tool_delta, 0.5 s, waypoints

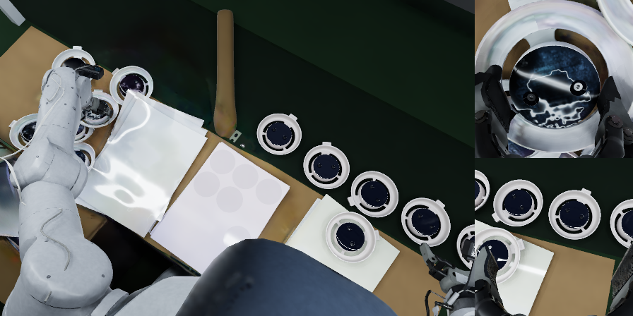R 498 824 33, 24 59 77, 95 1 -31, 121. L -474 1030 500, -11 97 21, 97 15 -20, 88. Camera 1064, 0 95 31, 100 0 0

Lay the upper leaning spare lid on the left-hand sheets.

L504497479500500500462
